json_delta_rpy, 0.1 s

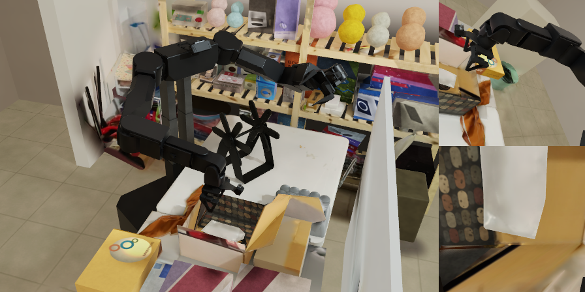R 638 -256 183, -2 -1 -100, 51 -86 0, 84. L 633 199 481, 0 -98 -21, -69 -15 71, 89. Base. Camera 1569 -963 1233, -65 51 -56, 62 79 0

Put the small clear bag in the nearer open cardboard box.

{"right": {"position": {"x": 0.0, "y": 4.0, "z": 3.6}, "rotation": {"roll": 1.2, "pitch": 0.1, "yaw": -0.2}, "grip": 0.85}, "left": {"grip": 0.90}}
